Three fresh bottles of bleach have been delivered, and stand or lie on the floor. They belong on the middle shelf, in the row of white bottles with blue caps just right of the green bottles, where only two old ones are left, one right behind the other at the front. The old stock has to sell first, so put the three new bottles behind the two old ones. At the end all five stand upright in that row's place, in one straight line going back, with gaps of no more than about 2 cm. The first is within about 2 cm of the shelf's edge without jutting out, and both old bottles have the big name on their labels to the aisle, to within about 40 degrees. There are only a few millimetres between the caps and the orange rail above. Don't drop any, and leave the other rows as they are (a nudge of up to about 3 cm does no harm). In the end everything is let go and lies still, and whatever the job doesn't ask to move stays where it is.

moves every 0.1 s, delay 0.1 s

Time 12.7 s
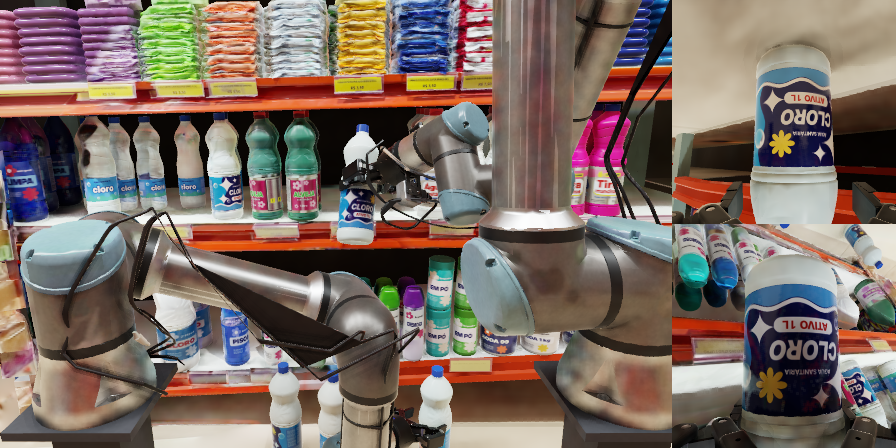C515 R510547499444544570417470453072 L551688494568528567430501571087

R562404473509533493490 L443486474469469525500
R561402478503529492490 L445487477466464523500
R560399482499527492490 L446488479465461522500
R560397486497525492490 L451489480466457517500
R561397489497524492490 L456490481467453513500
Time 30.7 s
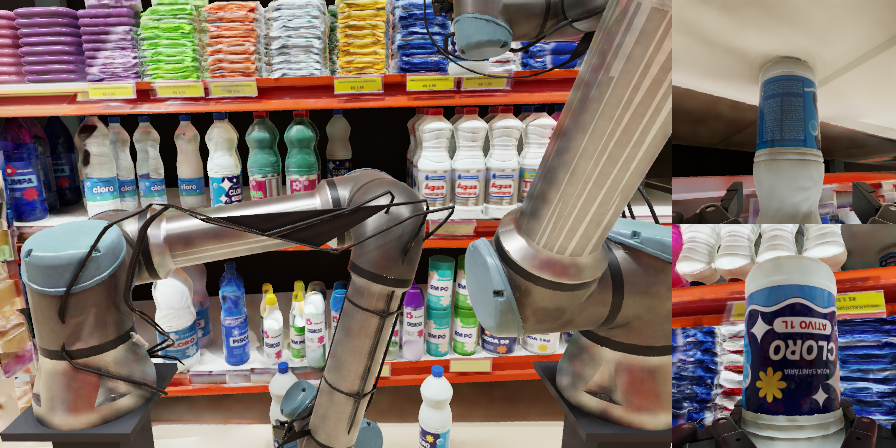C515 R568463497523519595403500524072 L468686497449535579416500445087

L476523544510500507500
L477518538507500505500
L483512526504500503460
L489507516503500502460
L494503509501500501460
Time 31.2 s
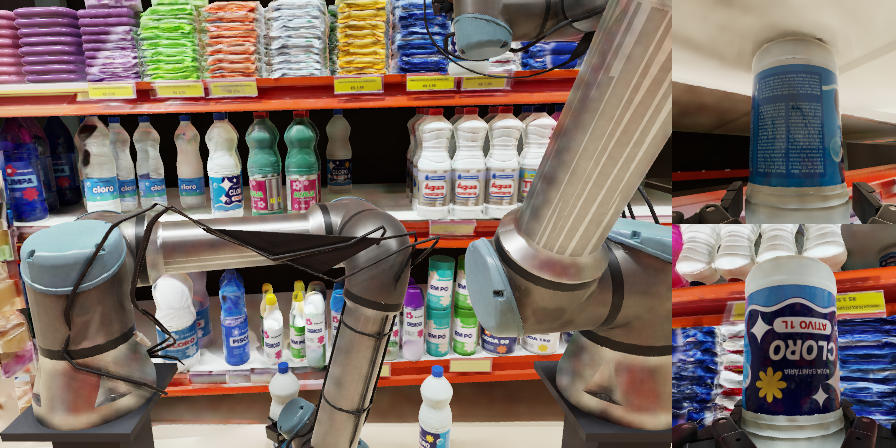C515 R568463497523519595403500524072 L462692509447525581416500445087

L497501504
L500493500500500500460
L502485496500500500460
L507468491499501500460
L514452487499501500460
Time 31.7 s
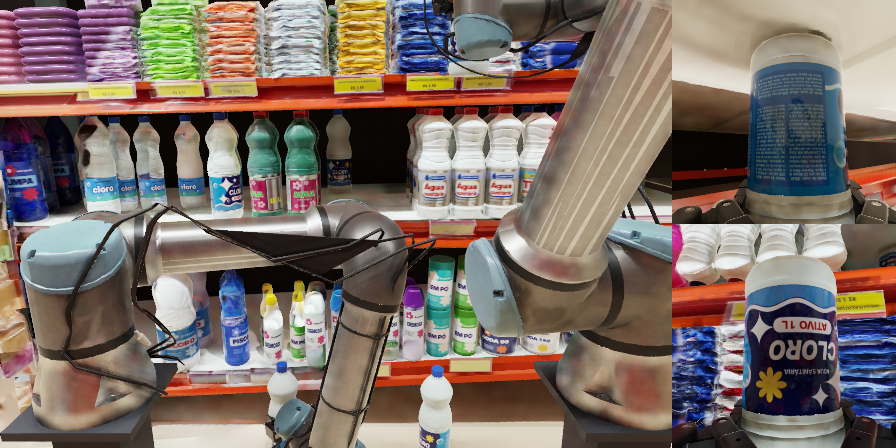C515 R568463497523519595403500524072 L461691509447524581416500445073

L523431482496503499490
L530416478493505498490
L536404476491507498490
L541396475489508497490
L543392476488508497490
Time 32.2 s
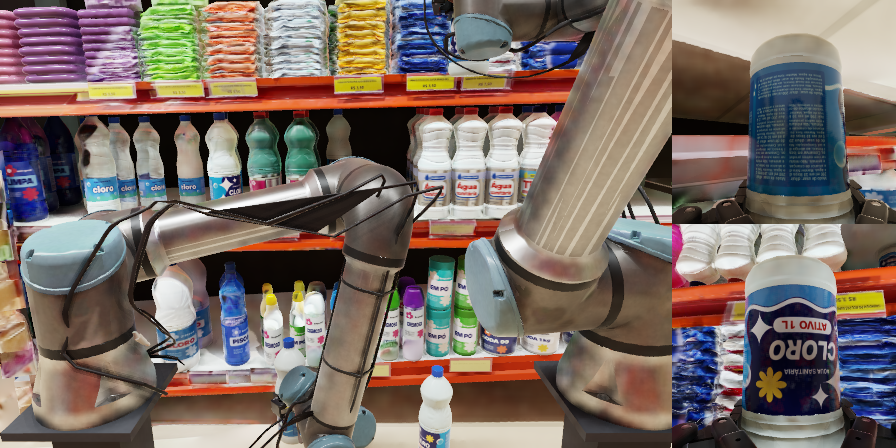C515 R568463497523519595403500524072 L469668503451530582414498449073

L544389477487509497490
L544388481486509497490
L544387485486509497490
L543387491485510497490
L543386495484510497490
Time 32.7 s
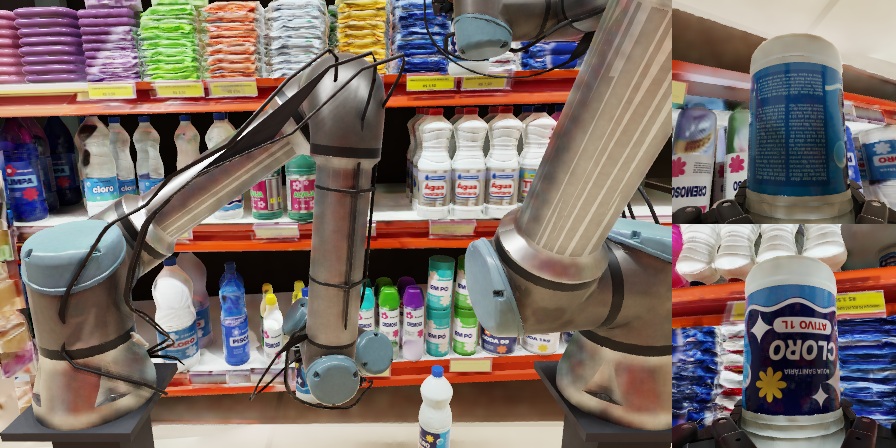C515 R568463497523519595403500524072 L483635498459543580410494457073

L543386498484510498490
L543385500484510498490
L542385501484509499490
L543384502484509499490
L543384502484509499490
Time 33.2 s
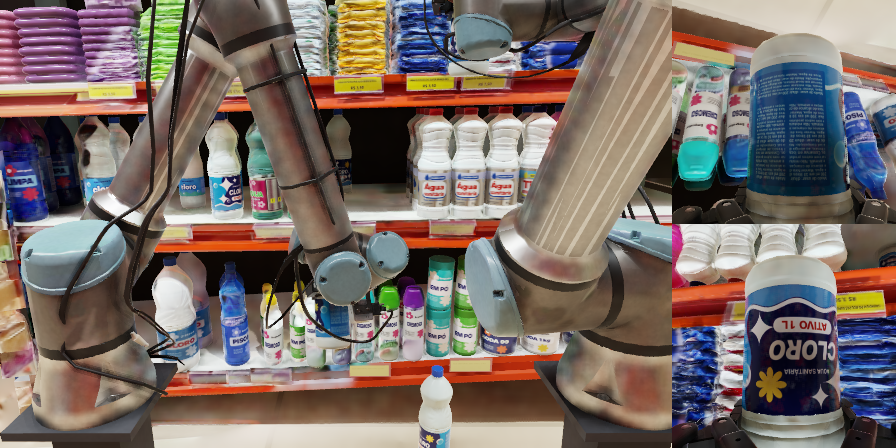C515 R568463497523519595403500524072 L496601497467557576406489467073

L543383501485509499490
L537388508487507499490
L531392514489506500490
L521412517493504500490
L513430519496503500490
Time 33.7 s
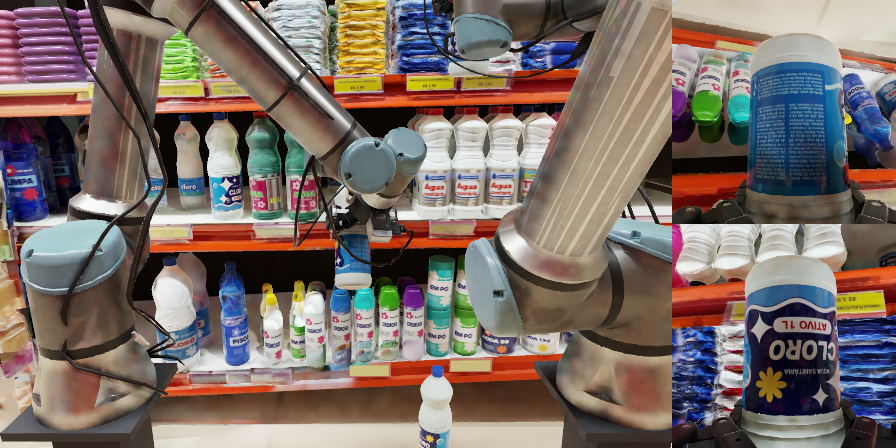C515 R568463497523519595403500524072 L507572499472566569404485476073

L507454514
L503471510
L502484506
L501491503
L501494501
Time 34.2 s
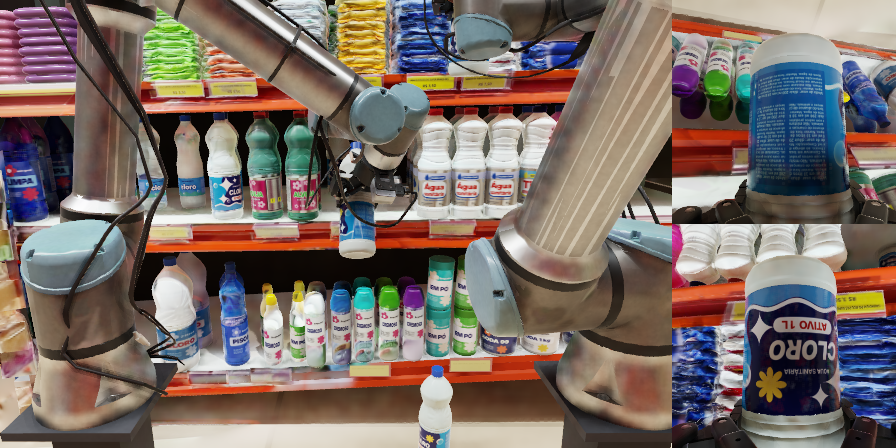C515 R568463497523519595403500524072 L509559503473568568404484478073

L501496501
L500497500
L500498500
hold
hold
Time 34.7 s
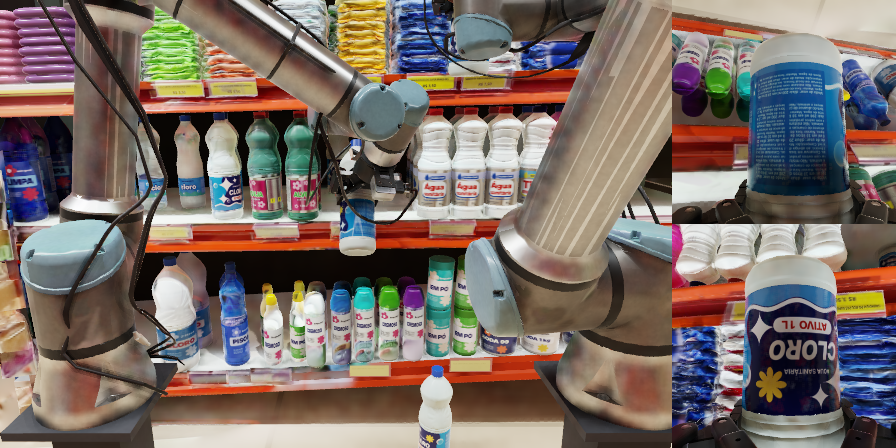C515 R568463497523519595403500524072 L509558503474568568404485478073

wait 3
L500497507
L501492514
L502481531499500500490
L503471547
L503463557
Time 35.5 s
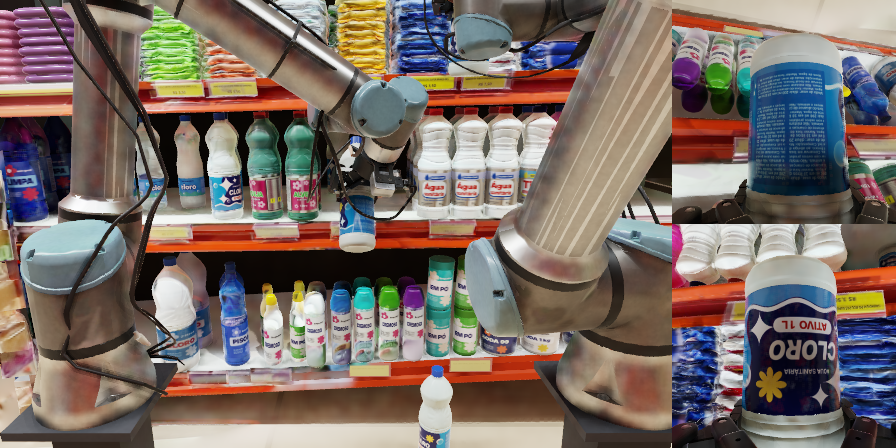C515 R568463497523519595403500524072 L509555506474568568404485478073

L503458562499499500490
L503460563502499500490
L502463563505499501490
L502471565516499500490
L502478568526498500490
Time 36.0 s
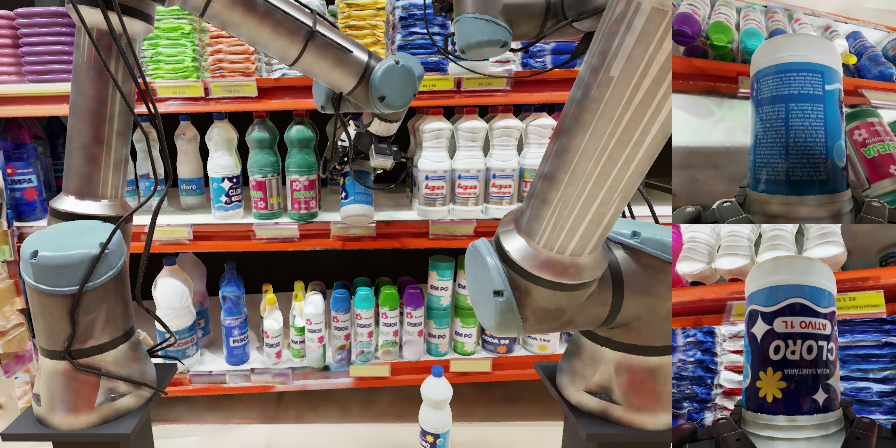C515 R568463497523519595403500524072 L510544524473567569404485478073

L502485567536498499490
L502491565542498499490
L500496563540498499490
L498498562536498499490
L495501570526498499490
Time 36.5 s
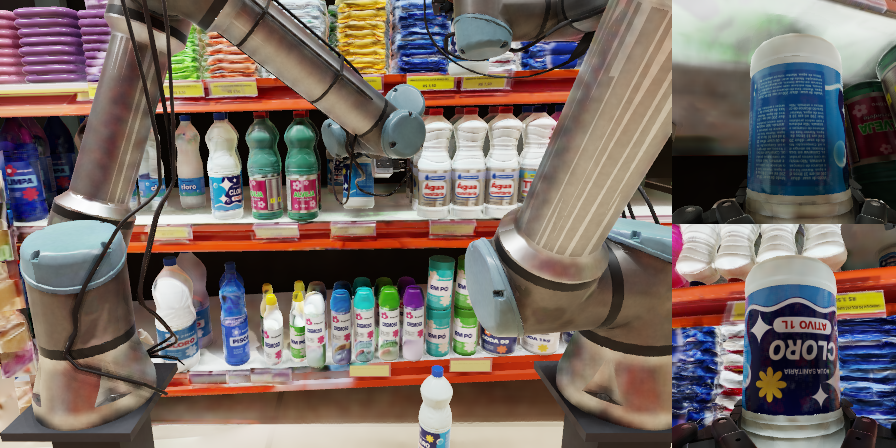C515 R568463497523519595403500524072 L512539547473537589404496473072

L494503580516498500490
L491505590509498500490
L489506597505498500490
L486505595
L482505591501498500490
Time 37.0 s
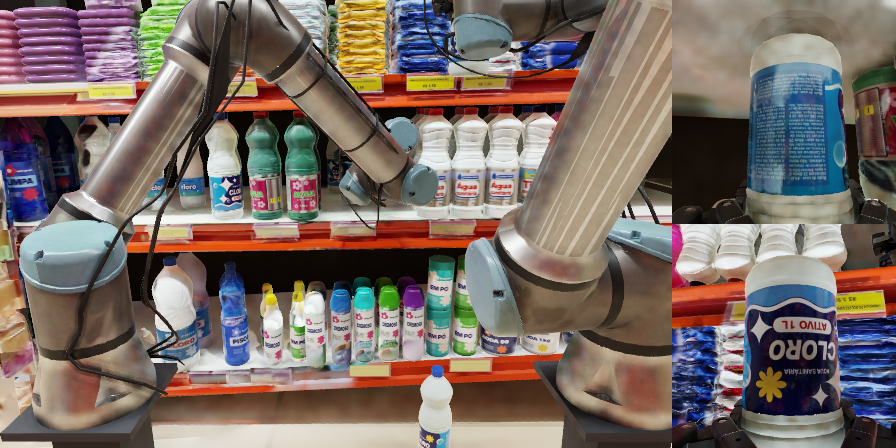C515 R568463497523519595403500524072 L510540572471524593404500471073

L477503584
L473503579500497500490
L474504566
L477505554
L482506540
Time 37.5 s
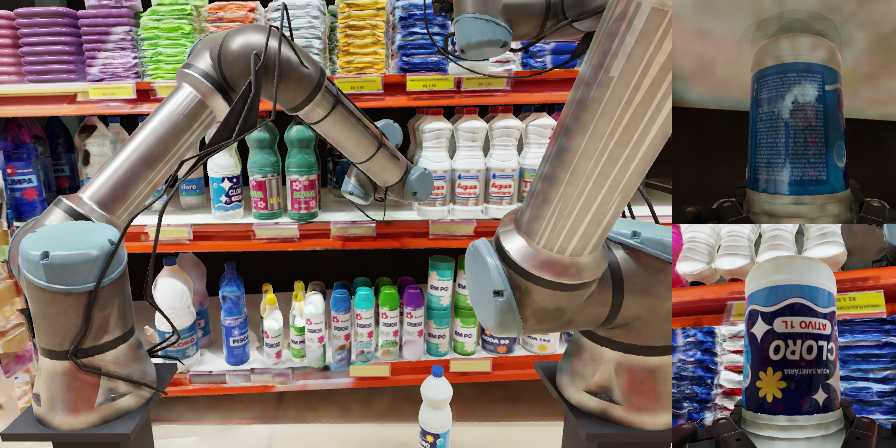C515 R568463497523519595403500524072 L503541595469524592405500468073

L487507529
L492505519500500500515
L496504511500500500515
L498503506500500500515
L500502503500500500515
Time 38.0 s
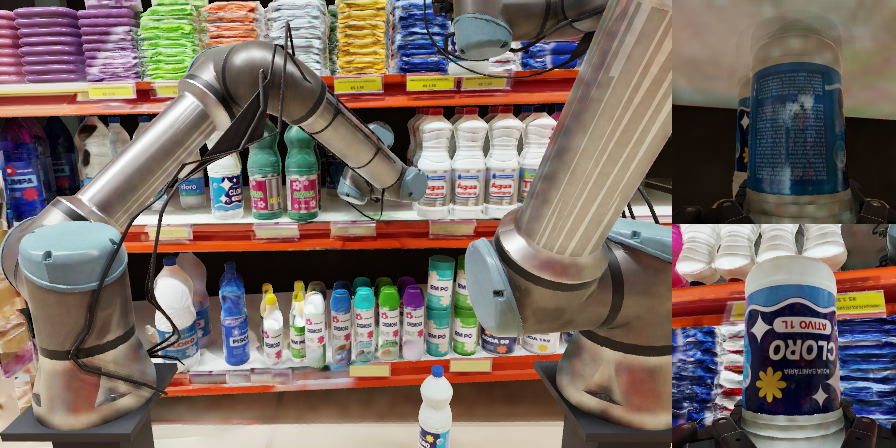C515 R568463497523519595403500524072 L500542602469524592405500468073

L500501502500500500515
L500503501
L500503501
L500503501
L500502501
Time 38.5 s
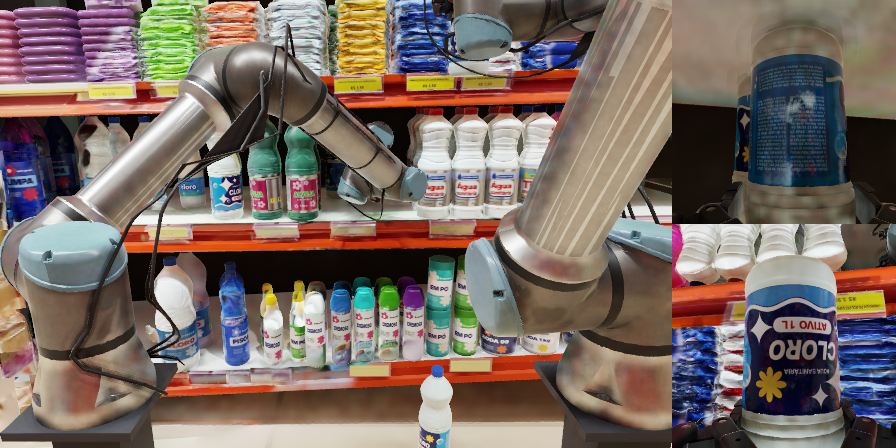C515 R568463497523519595403500524072 L499542602468523592405500468087

hold
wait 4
L503497492
L505495486
L512493469
L519489454500501499500
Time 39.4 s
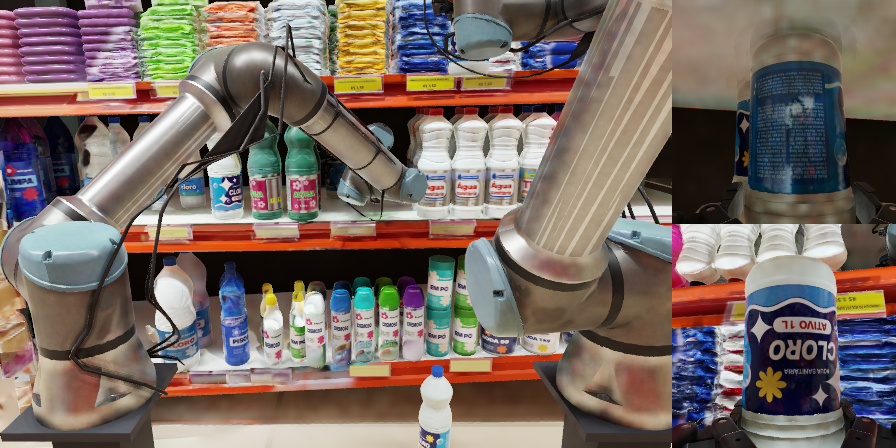C515 R568463497523519595403500524072 L500543600468524592405499468087

L526492433500502499500
L531496417500503499500
L527498402501503500500
L521499393
L513498387
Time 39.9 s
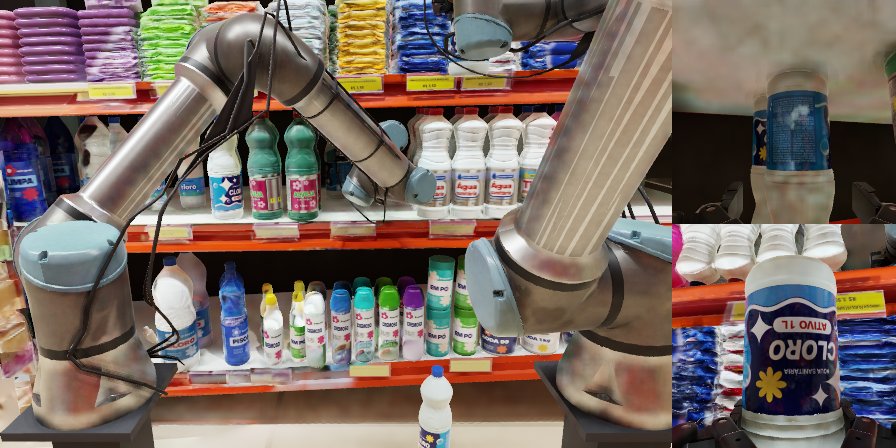C515 R568463497523519595403500524072 L508542578471524593405500470087

L507498384500502500500
L503497382
L500498382498502499500
L496499382496503498500
L493501382493504498500
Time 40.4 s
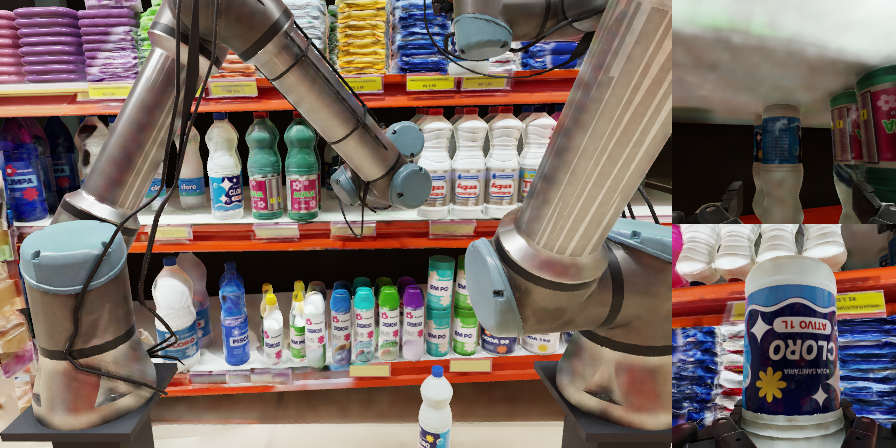C515 R568463497523519595403500524072 L511541543472525593404499471087

L475516394485510496500
L458531407477515495500
L440548425469521495500
L429559440463525495500
L422566450461529496500
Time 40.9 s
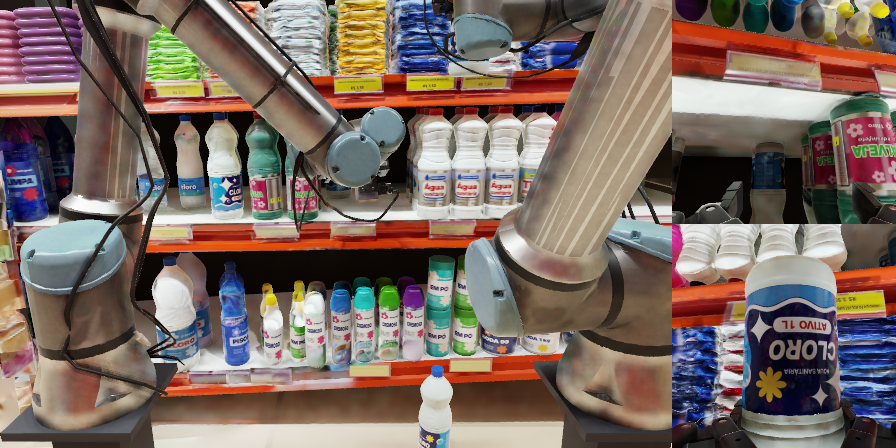C515 R568463497523519595403500524072 L500549515486546588401499484087

L419569457460530498500
L417569460461532500500
L416569462462532502500
L415568463465532504500
L414568465467532506500
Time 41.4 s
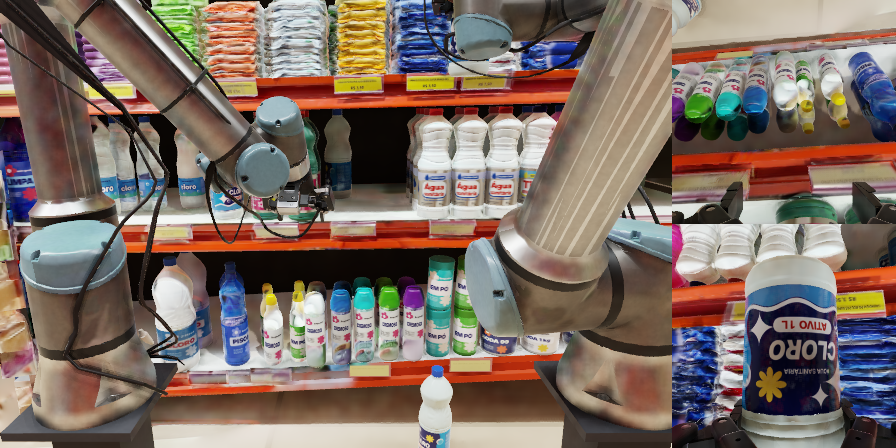C515 R568463497523519595403500524072 L478569504507576565401498513087

L412568467470532507500
L411568470473533508500
L410569473477533509500
L409569476480533509500
L408569480485533507500
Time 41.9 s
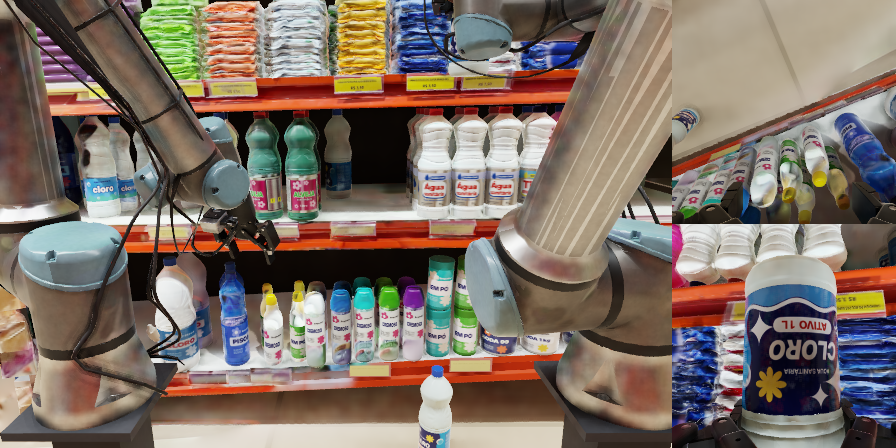C515 R568463497523519595403500524072 L451590495516593534411498545087

L408570484490533506500
L407570488495529502500
L407570490500524499500
L407570490504516495500
L407570490507508492500
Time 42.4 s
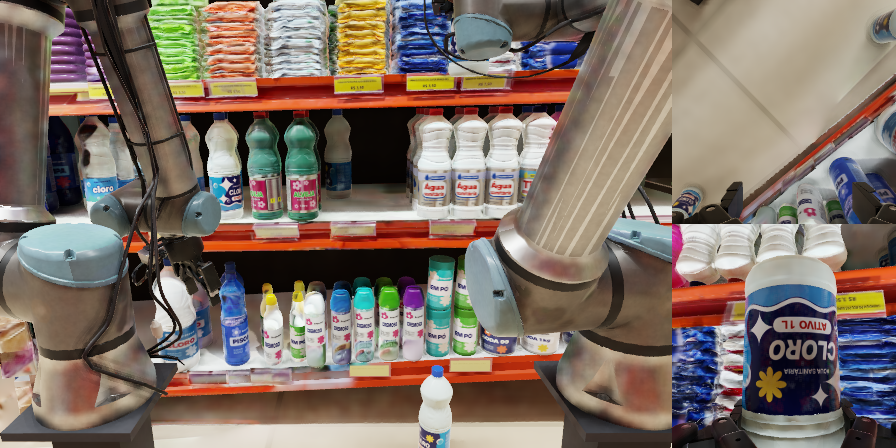C515 R568463497523519595403500524072 L423611491519596519430500571087

L408571488511499489500
L408571487513492487500
L409571487516485486500
L409571486518480485500
L409571485520474485500
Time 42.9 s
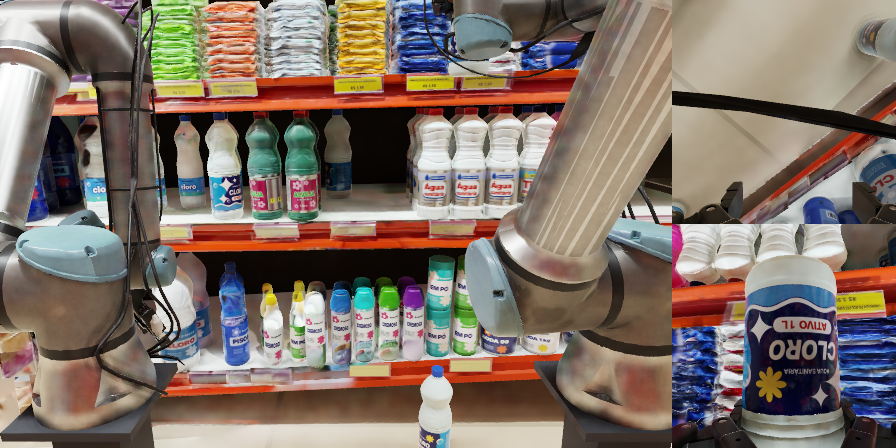C515 R568463497523519595403500524072 L393634488530590531427501569087

L409571483522470485500
L409571482525466485500
L408571481527462486500
L409572481529459488500
L410573481531457490500
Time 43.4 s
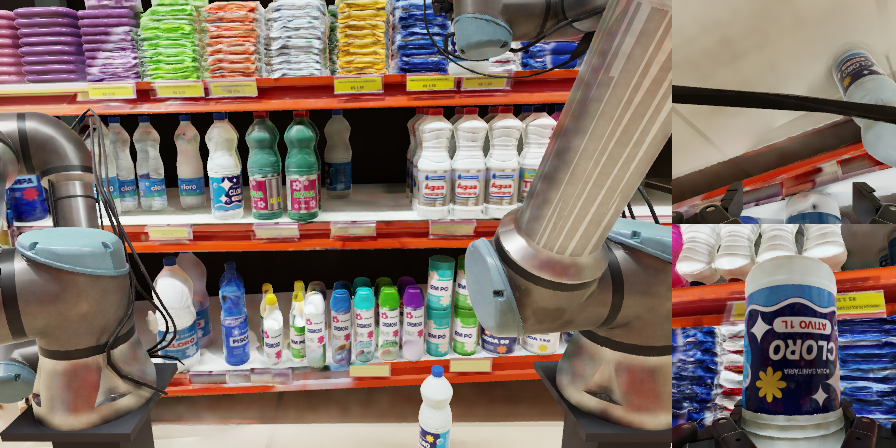C515 R568463497523519595403500524072 L368654485529576558410500544087

L424574493533462492500
L438574504534468493500
L460562511529478495500
L477550515523486497500
L489532512515493498500
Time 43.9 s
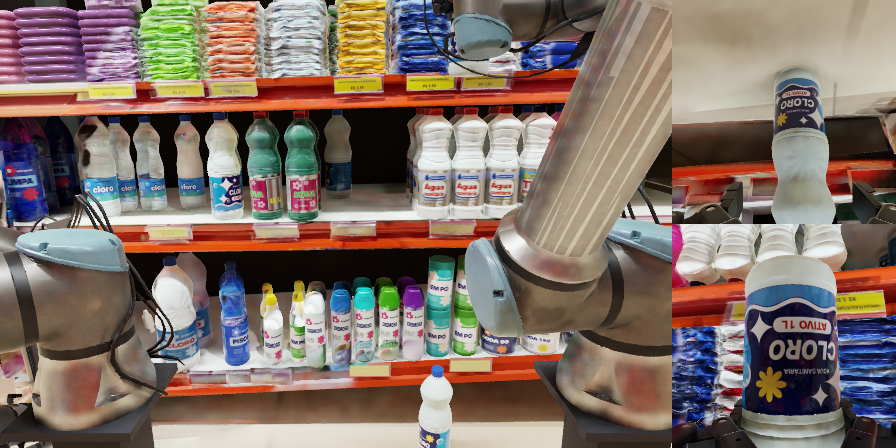C515 R568463497523519595403500524072 L345677485506548588400500506087

L495519508509497499500
L498510505505499500500
L499504502
hold
hold
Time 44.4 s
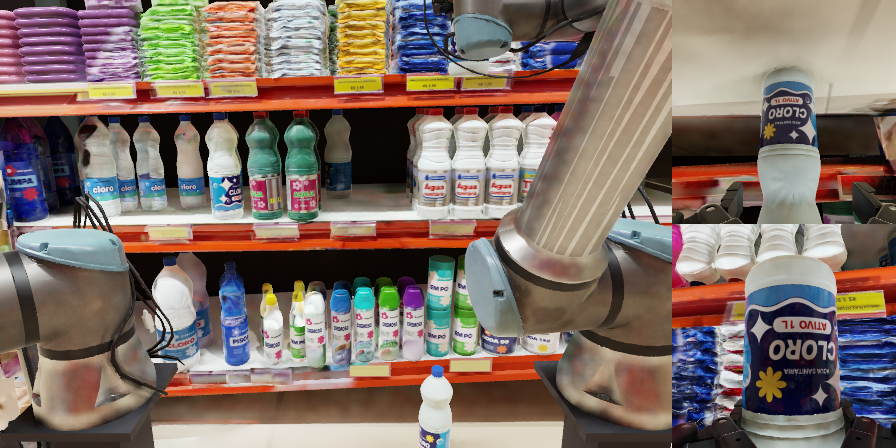C515 R568463497523519595403500524072 L344682487503541591400500504087

hold
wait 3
L501504507502500499500
L502509514505500499500
L504518531511500499500
L506526547516500499500
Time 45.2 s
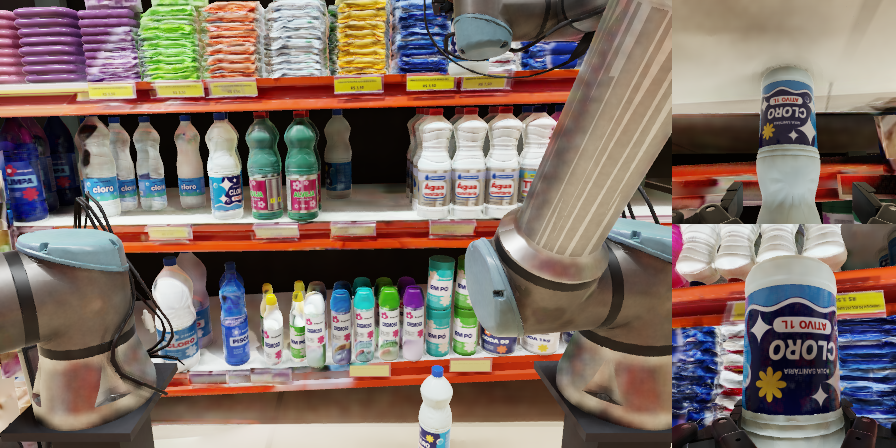C515 R568463497523519595403500524072 L344683489503539592400500504087

L506528556516500499500
L506527560515500500500
L506521554512500500500
L505516548509500500500
L503510534506500500460
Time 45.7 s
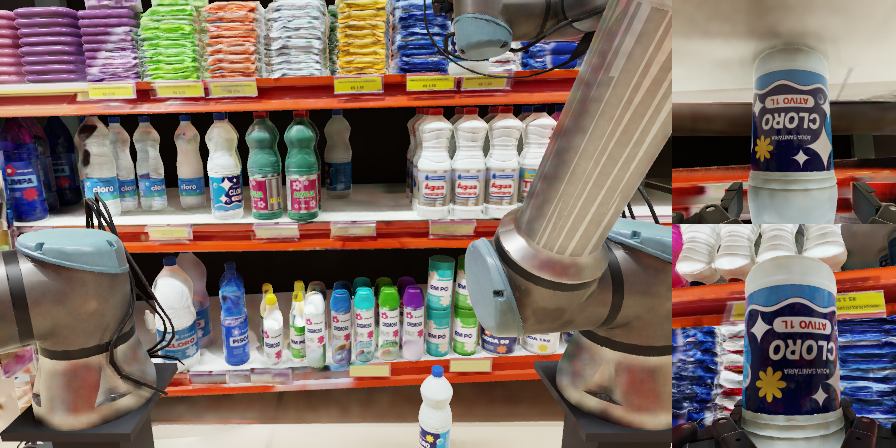C515 R568463497523519595403500524072 L345691505503524597400500503087

L502506522504500500460
L501503512502500499460
L501502506
L500493500500500500460
L501486496500500500460
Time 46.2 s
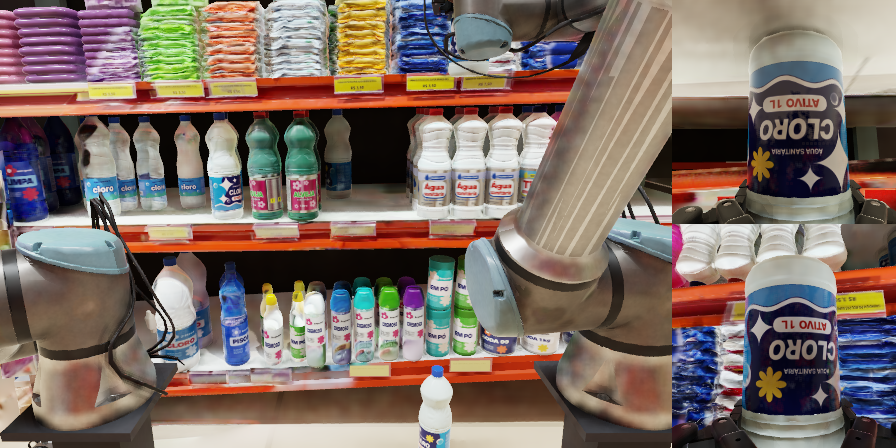C515 R568463497523519595403500524072 L345692510503521598400500503072

L508470490496504500460
L515454487494507501460
L534438483486517504490
L552429480479525506490
L568423477474532508490
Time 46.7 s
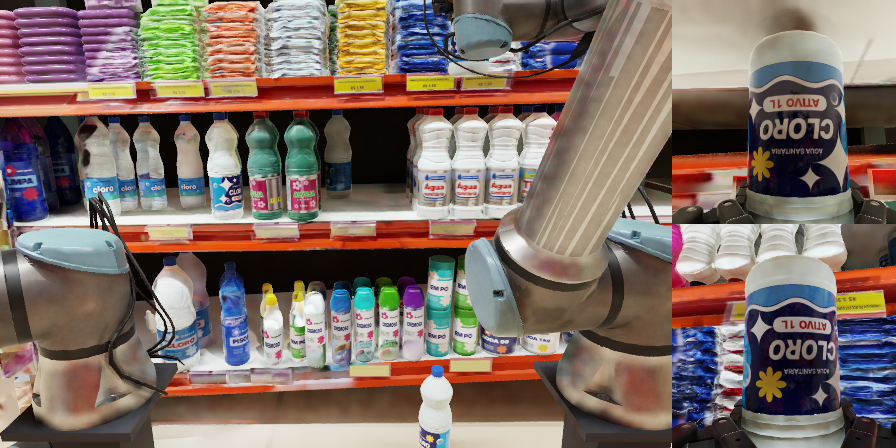C515 R568463497523519595403500524072 L351681507511529595401500512072

L580419475471536510490
L588418474471538513490
L591418473472539515490
L594419473474539517490
L594420473476539519490
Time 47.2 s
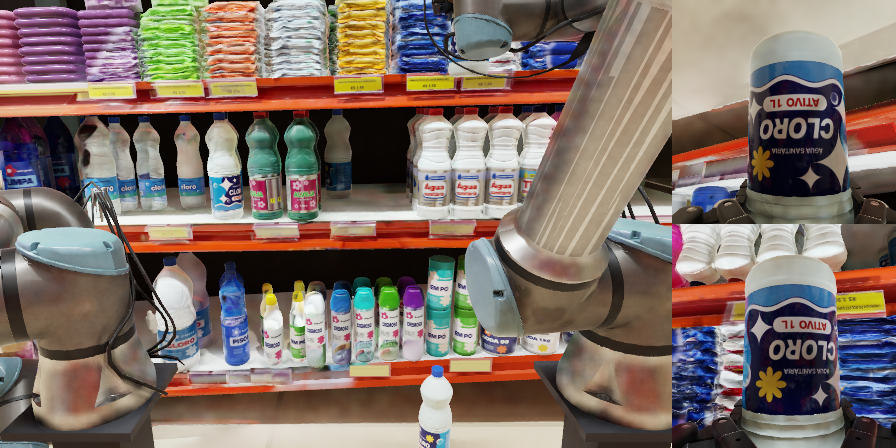C515 R568463497523519595403500524072 L372660501535555575410497544072

L596422474478538520490
L596424475481538521490
L597426477484537521490
L598428478486536521490
L599430481489534520490
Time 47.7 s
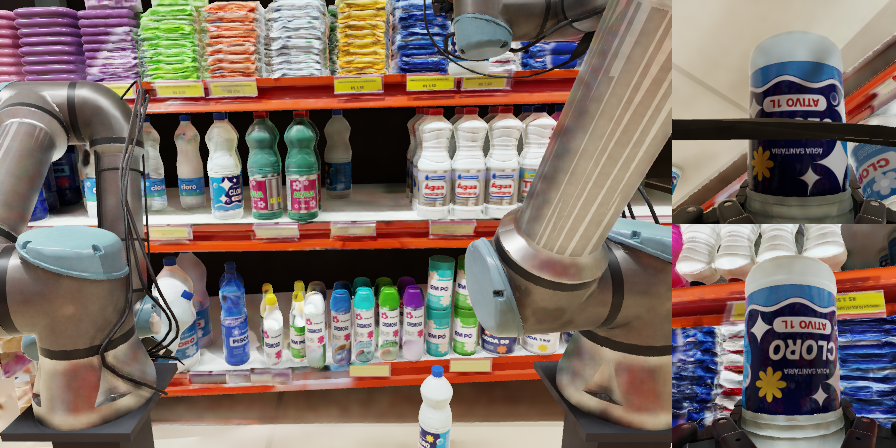C515 R568463497523519595403500524072 L404635495545579541438495578072

L600432483491533519490
L601433487494526516490
L602434489496520514490
L602434493499508510490
L603434495500499506490
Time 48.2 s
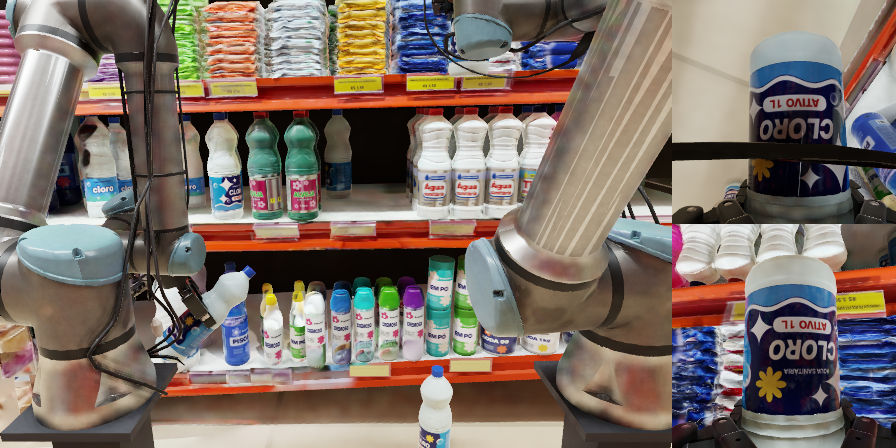C515 R568463497523519595403500524072 L434615491539589522463494593072

L603433499503486501490
L603433501504476498490
L603433504507465494490
L603432506509457491490
L599434508512450490490
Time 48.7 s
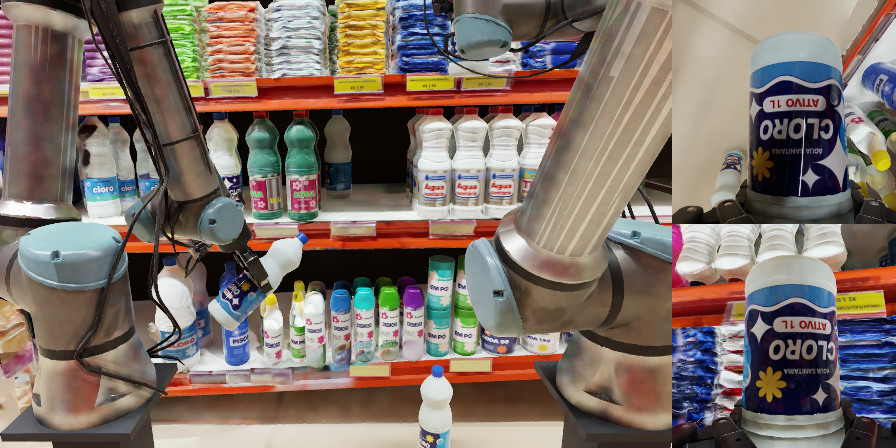C515 R568463497523519595403500524072 L464596492532589532444490583072

L595435510515445489490
L589439510517443490490
L584441511520441490490
L579443511522440493490
L575444510523439494490
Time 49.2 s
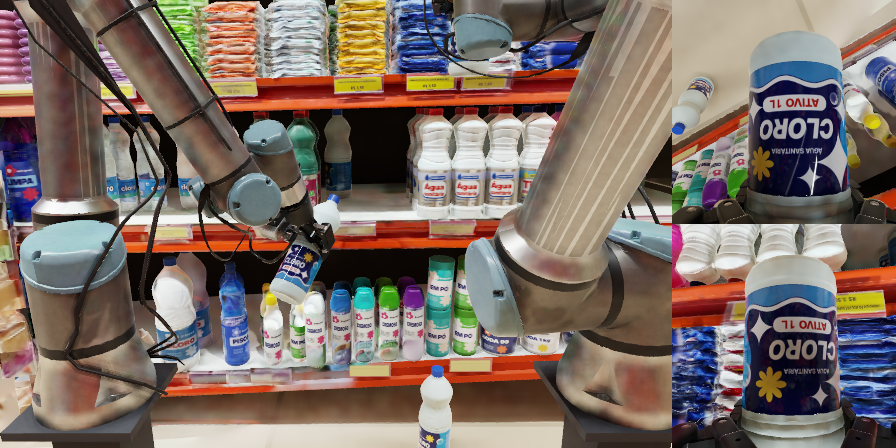C515 R568463497523519595403500524072 L487582495516582555411487544072

L567438516522445497490
L559433521520450499490
L545436523516463499490
L531442523512475500490
L517459517508486500490
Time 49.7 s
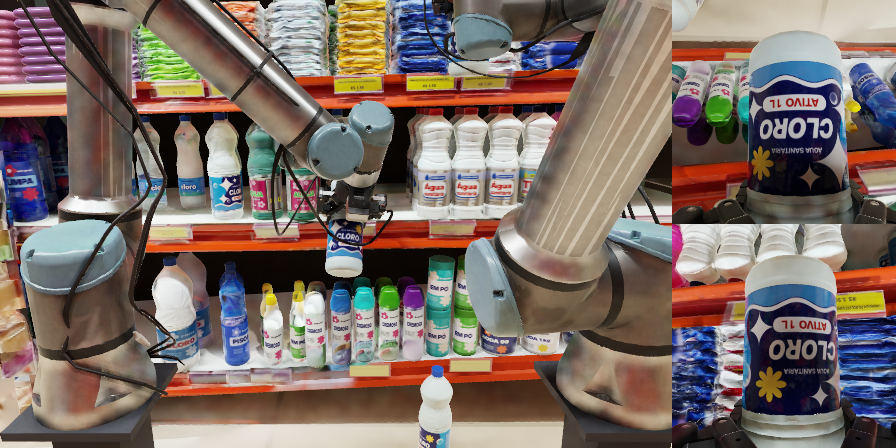C515 R568463497523519595403500524072 L506564501482569570402486488072

L509474511504493500490
L504485506502497500490
L502492503
L501495502
L501496501
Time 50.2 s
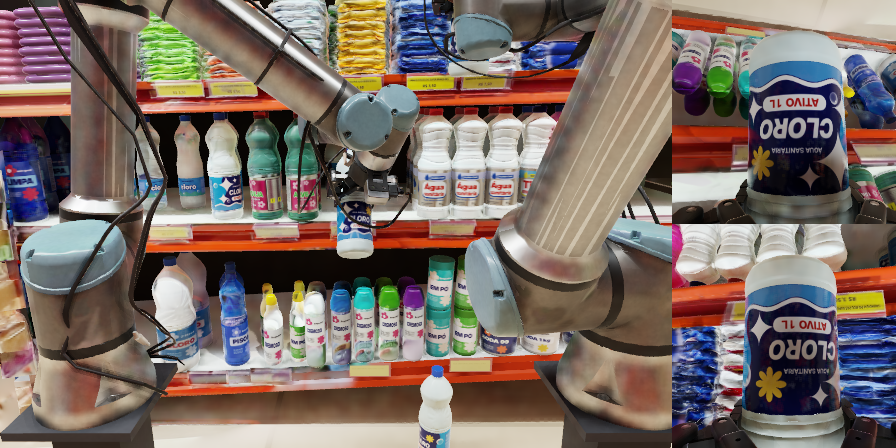C515 R568463497523519595403500524072 L508559503477567571403487482072

L501497501
L500498501
hold
hold
hold
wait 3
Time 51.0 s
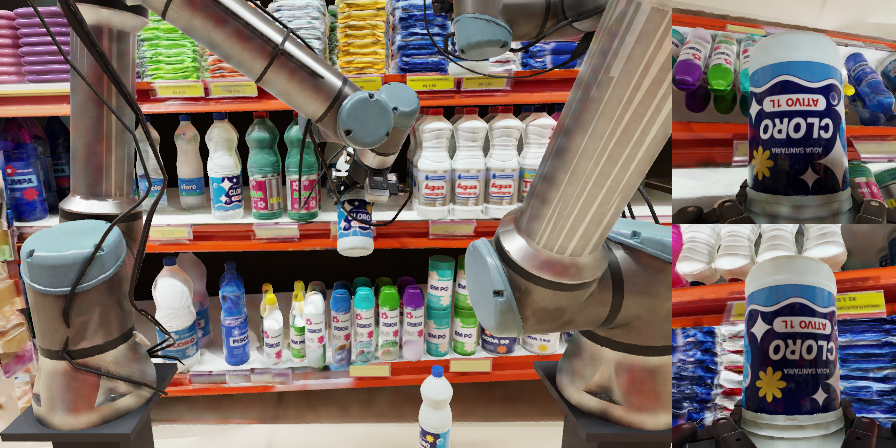C515 R568463497523519595403500524072 L508558504478567571403487482072

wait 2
L500497506
L501493513
L502482530
L504473545499500500490
L504465555
L504460561
L503461562501500500490
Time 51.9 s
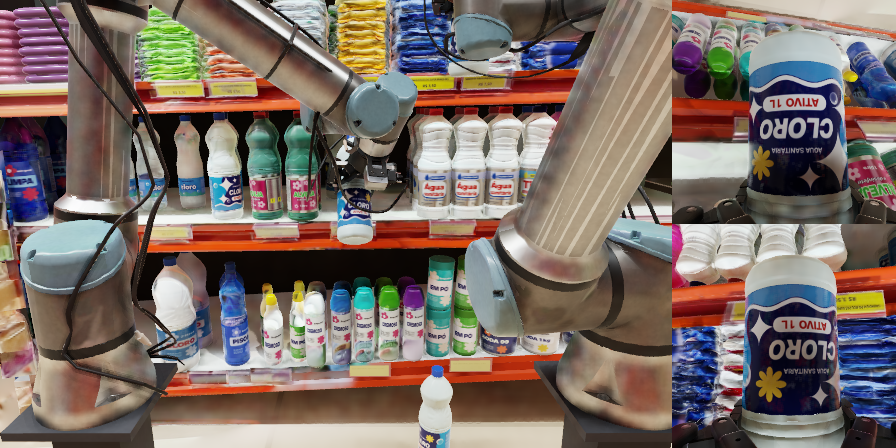C515 R568463497523519595403500524072 L508552513478567571403487482072

L503463561504500500490
L503470563513500499490
L503476565523500499490
L502484563532500499490
L502489561537500499490
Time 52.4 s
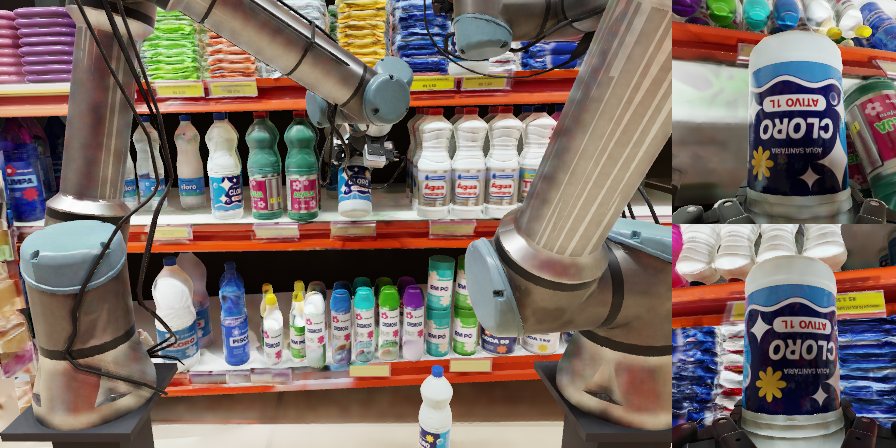C515 R568463497523519595403500524072 L509542532478561577402489481072

L499494555538499499490
L498496550537499499490
L490499552529495500490
L484502556522491500490
L478503562514487500490
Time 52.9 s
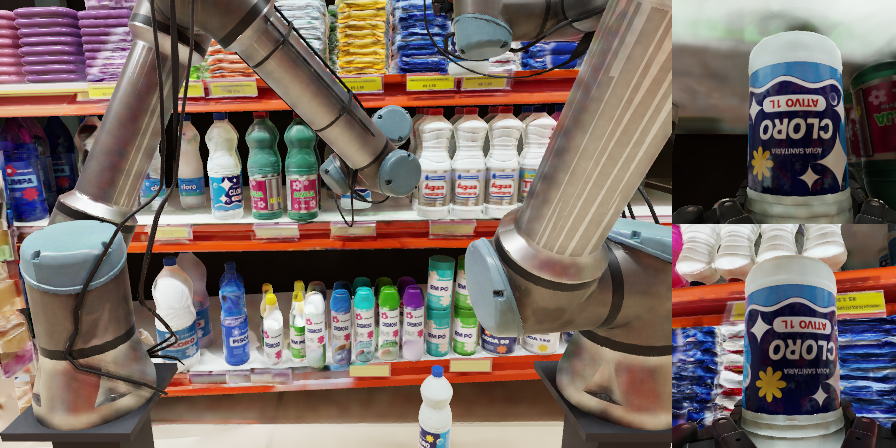C515 R568463497523519595403500524072 L510539551478527594403498478072

L475505567508484500490
L474506569504483500490
L474506570502483500490
L477506560501486500490
L480507551500489500490
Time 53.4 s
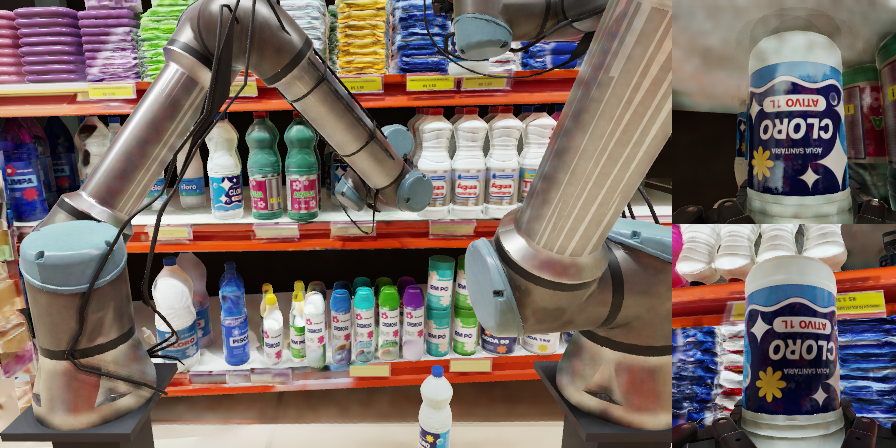C515 R568463497523519595403500524072 L503540569464521591407500463072

L485507537500492500490
L489507527500495501490
L493506517500497501516
L496504510500499501516
L498503506500499500516
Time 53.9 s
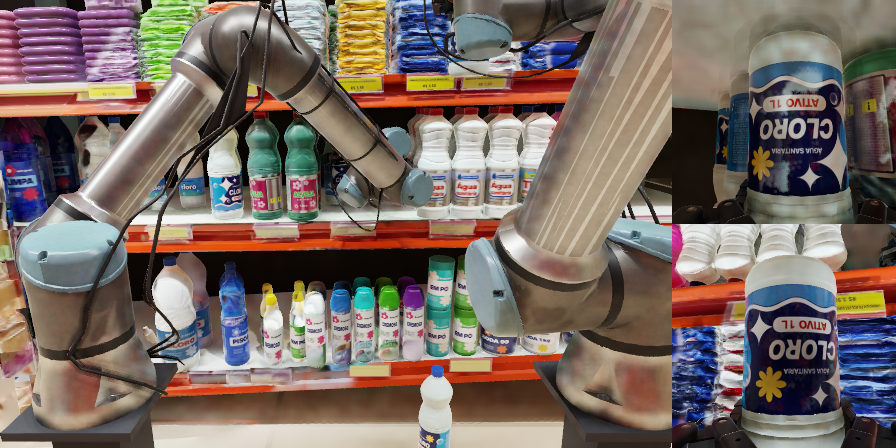C515 R568463497523519595403500524072 L498542580457520588410500456072

L500501503500500500516
L500501502500500500516
L501503501
L501503501
L501503500
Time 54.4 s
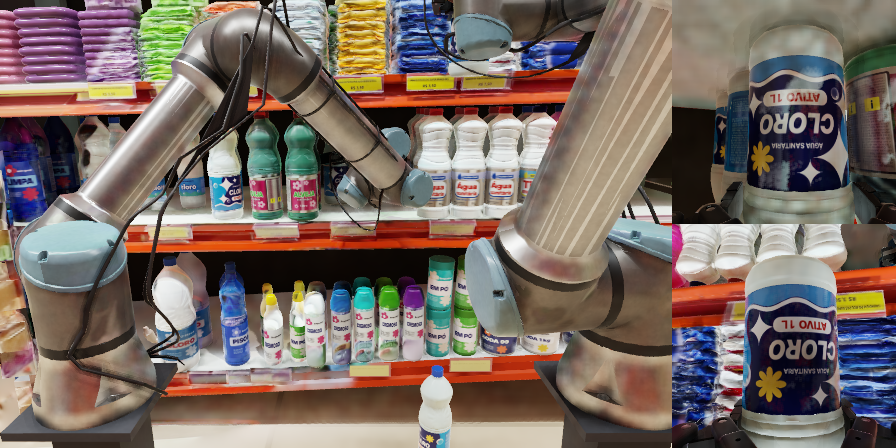C515 R568463497523519595403500524072 L498542581457520588410500456087

hold
hold
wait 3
L503497493
L506495486
L513492469500502500500
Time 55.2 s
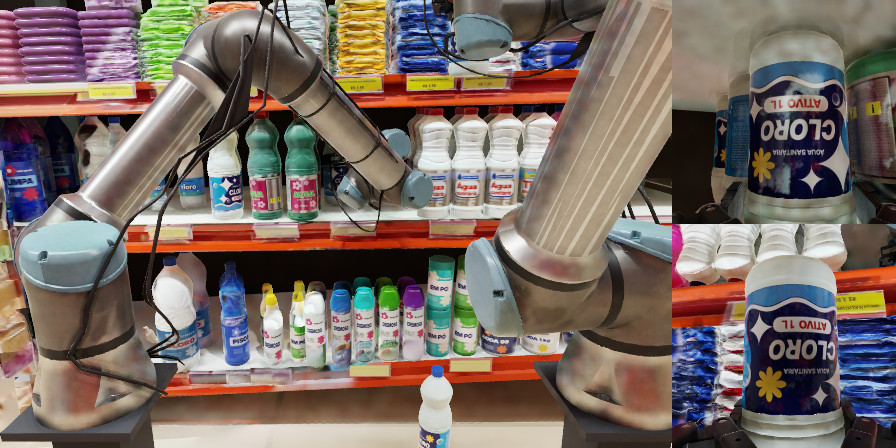C515 R568463497523519595403500524072 L498543581457520588410500456087

L517489453500504500500
L522491431500510500500
L524494413500515499500
L523497399500518499500
L521498390499519499500
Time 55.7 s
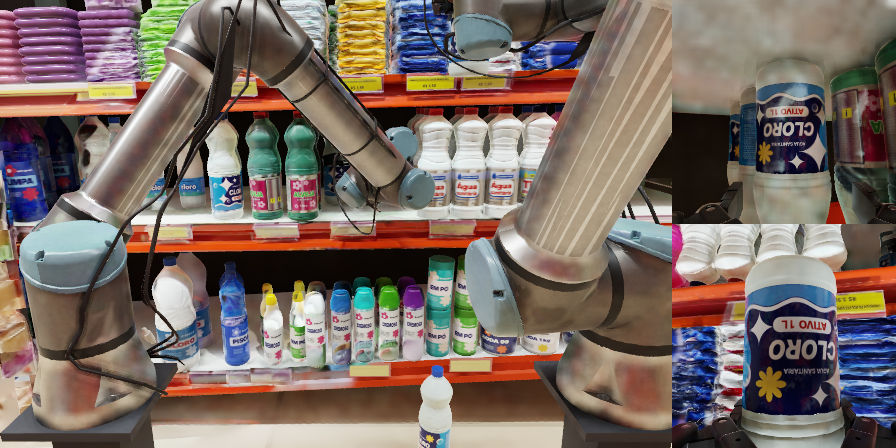C515 R568463497523519595403500524072 L504542565463521591407499462087

L516499388497516499500
L511499387496512498500
L508511392491512498500
L506522396487512497500
L510548413481519497500
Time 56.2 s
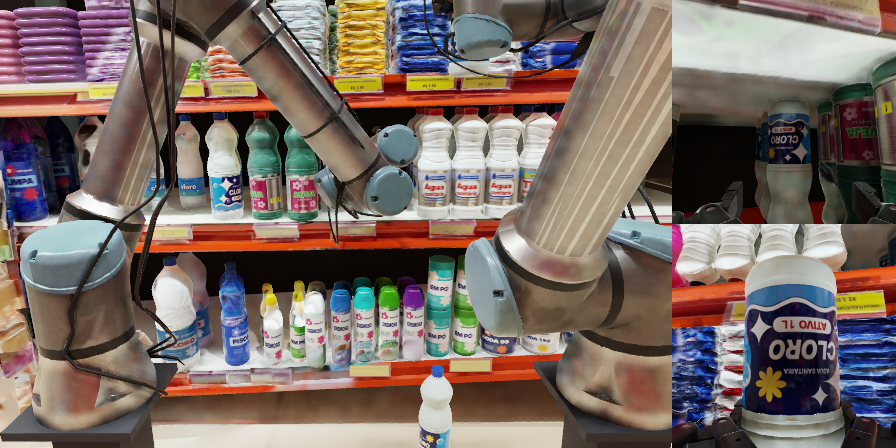C515 R568463497523519595403500524072 L510542529479526594402500479087

L515570428476525497500
L521588441474531499500
L526598450474535500500
L529604454477537501500
L530606456480538502500
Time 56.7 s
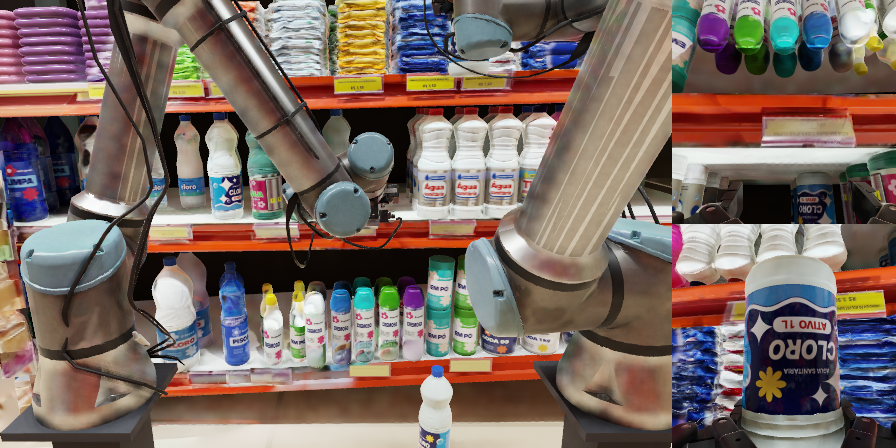C515 R568463497523519595403500524072 L514563511502547588400499503087

L529607458486538503500
L528608459491537502500
R497507499498499501490 L527608460498536500500
R493513498496498502490 L526608461503535498500
R483532494491494505490 L524609462506532496500
